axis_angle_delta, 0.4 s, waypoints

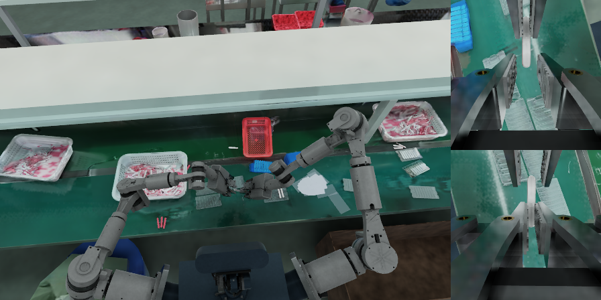R 400 -96 154, 33 42 -85, 94 -25 25, 7. L 412 -49 158, 13 -41 -90, -94 25 -25, 21. Camera -144 17 1295, 56 -4 -83, -8 -100 -1

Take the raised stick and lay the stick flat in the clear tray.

right position: -0.2 -0.9 0.9; rotation: -0.59 0.40 -0.70 0.2; gripper: 0.3
left position: 0.2 0.8 0.9; rotation: 0.04 -1.00 0.00 0.1; gripper: 2.2
